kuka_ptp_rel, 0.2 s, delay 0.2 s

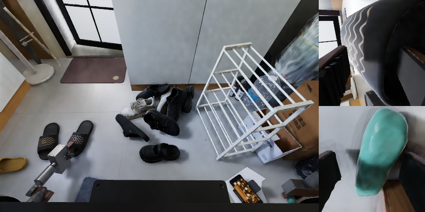R joints -115 74 145 -74 23 84 -43, 251 -706 22, -22 2 -98, -7 -100 0, 53. L joints -73 -93 63 -54 44 -37 57, 509 549 60, 90 -15 -40, -40 7 -92, 41. Torso joints 34. Base. Camera 153 -1 970, 59 1 -81, 0 -100 0

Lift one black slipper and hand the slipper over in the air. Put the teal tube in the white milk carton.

R: GRIP(53.6)
L: PTP_REL {A1 -0.09, A2 0.00, A3 -0.10, A4 0.21, A5 -0.09, A6 -0.08, A7 0.12}
L: GRIP(40.1)
